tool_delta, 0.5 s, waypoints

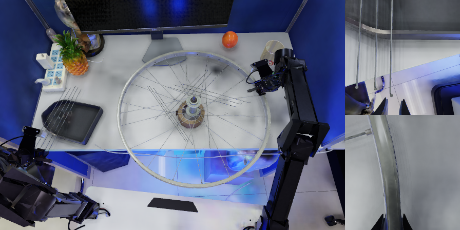R 342 833 485, -10 96 26, 94 1 35, 13. L -499 821 223, 14 89 44, 96 -3 -26, 11. Camera 886, -2 91 41, 100 2 0

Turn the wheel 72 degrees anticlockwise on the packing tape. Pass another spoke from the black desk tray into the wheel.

R500500500500500500487 L504496502500504502499
